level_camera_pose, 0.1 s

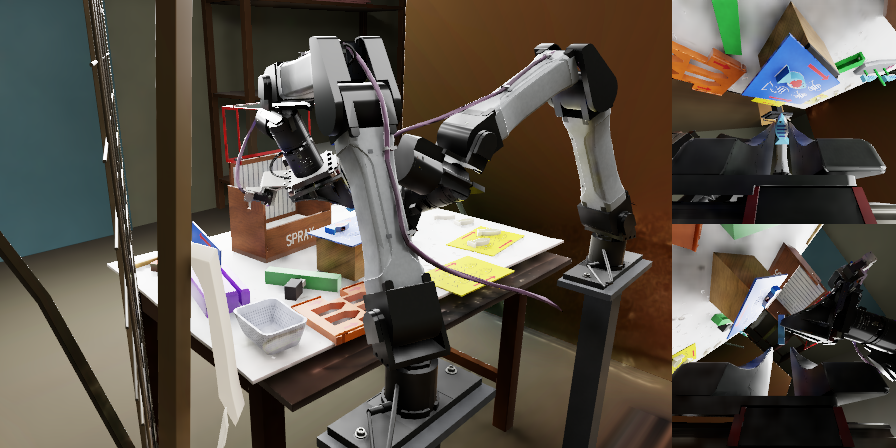R 71 250 940, -62 42 66, -69 -69 -21, 28. L 20 270 977, 40 88 24, -5 -24 97, 20. Camera 427, 0 31 95, 100 1 0
R518563485438542566431431479028 L505568494540588524495476597020

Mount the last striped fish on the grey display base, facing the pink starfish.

R516563486438542566431431479028 L505568494540588524495476597009
